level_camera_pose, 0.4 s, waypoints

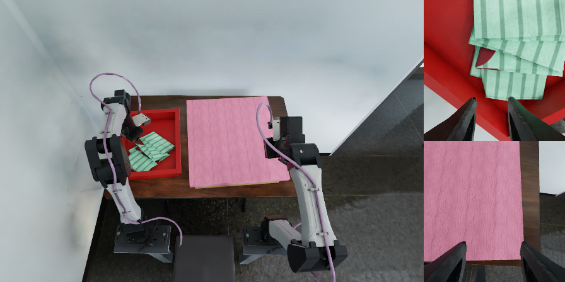R 244 709 433, 4 79 61, 99 -11 9, 49. L -324 866 553, -2 100 7, 80 6 -60, 30. Camera 1009, 2 85 53, 100 -2 0
R561677358504579561599489509049 L419717388498600507580506440030

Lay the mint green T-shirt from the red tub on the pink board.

R561677358503579561599489509048 L411726388499600500589500454030
